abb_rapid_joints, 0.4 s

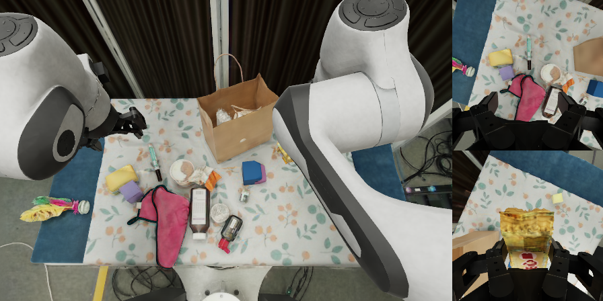R joints 9 -14 -2 -127 -12 119 28, 503 -224 346, 12 -16 -98, -87 -49 -3, 51. L joints 0 -27 -4 -137 1 116 -71, 431 227 358, 10 4 -99, 38 -93 0, 80. Camera 192 -31 887, 39 4 -92, 5 -100 -2
T_ROB_R: MoveAbsJ [9.0,-13.9,-2.1,-127.5,-11.7,119.0,28.4], vmax, fine, tool0;
T_ROB_R: g_MoveTo 51.2;
T_ROB_L: MoveAbsJ [-0.1,-26.9,-3.7,-137.3,1.0,115.9,-71.1], vmax, fine, tool0;
T_ROB_L: g_MoveTo 79.6;

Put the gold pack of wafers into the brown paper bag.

T_ROB_R: MoveAbsJ [11.5,-0.1,5.2,-104.3,-29.6,107.6,42.7], vmax, fine, tool0;
T_ROB_L: g_MoveTo 79.8;
